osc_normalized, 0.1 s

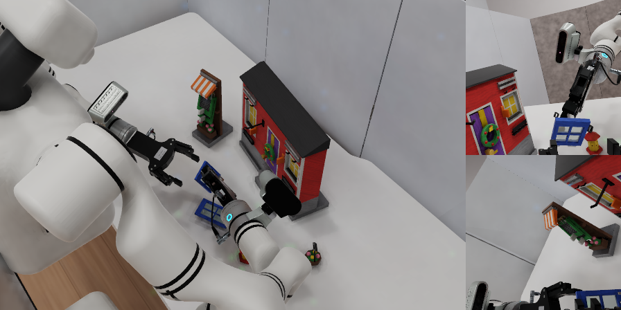R 297 -17 151, 22 95 -24, 45 -32 -84, 12. L 274 38 128, 39 -91 -15, -91 -36 -22, 61. Camera -104 -627 989, 41 54 -73, 80 -60 0

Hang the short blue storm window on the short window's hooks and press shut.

[0.015, -0.010, 0.001, -0.064, -0.082, 0.020, 0.71, 0.000, 0.000, 0.000, 0.000, 0.000, 0.000, -1.00]
